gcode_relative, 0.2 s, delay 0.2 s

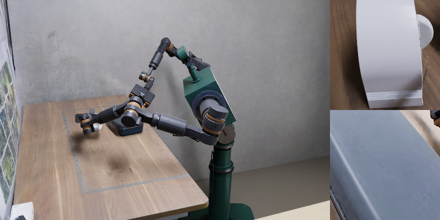R 512 -188 112, 31 90 -31, 86 -13 50, 72. L 738 -38 75, 4 -91 -42, -100 -4 -1, 60. Base. Camera 293 1794 807, 2 -94 -34, -100 -2 0

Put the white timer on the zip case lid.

T1 G91 G1 X-2.2 Y-6.2 Z9.0 A1.0 B1.7 C-1.0 S71.6
T2 G91 G1 X0.9 Y-6.8 Z-3.0 A0.0 B0.0 C0.0 S59.1
M100 (base) 0.0 0.0 -0.1
